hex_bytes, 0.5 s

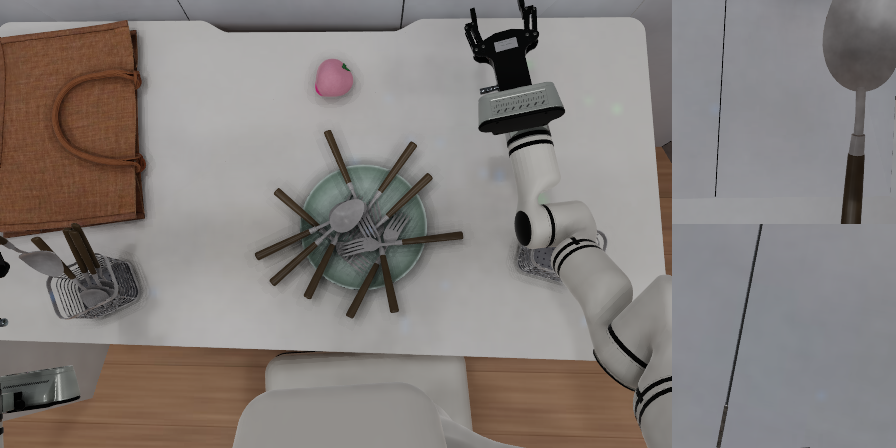R 190 708 443, -13 5 99, 96 -24 14, 62. L -435 526 106, -16 -3 99, -99 5 -16, 13. Camera 889, -6 98 18, 100 6 0

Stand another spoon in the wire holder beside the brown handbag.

800800800800800800000AF38A875B7EE81D816D3E
